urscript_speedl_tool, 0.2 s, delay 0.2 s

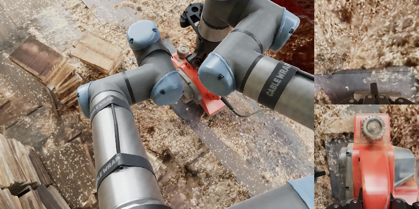R 140 658 392, 1 100 -1, 84 0 54, 33. L 34 748 334, 22 97 -4, -50 15 85, 0. Camera 811, 0 93 37, 100 0 0

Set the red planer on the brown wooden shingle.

speedl(in_tool([0.002, 0.000, 0.008, 0.00, 0.00, 0.00]), a=5) # right
rq_move(255) # right
speedl(in_tool([0.000, 0.000, 0.000, 0.00, 0.00, 0.00]), a=5) # left
rq_move(255) # left
